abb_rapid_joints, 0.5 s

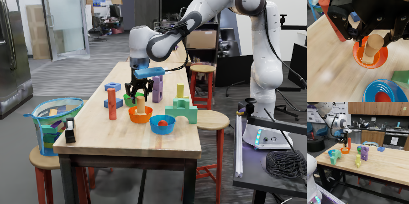R joints 4 7 7 -121 -2 130 57, 557 104 99, 1 0 -100, -71 -71 -1, 59. Camera 202 1276 569, 22 -91 -36, -97 -24 0
MoveAbsJ [3.5,7.1,7.3,-121.2,-2.1,130.4,57.0], vmax, fine, tool0;
g_MoveTo 59.0;

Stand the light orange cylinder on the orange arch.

MoveAbsJ [3.5,1.8,7.3,-115.5,-0.9,118.8,56.2], vmax, fine, tool0;
g_MoveTo 88.6;
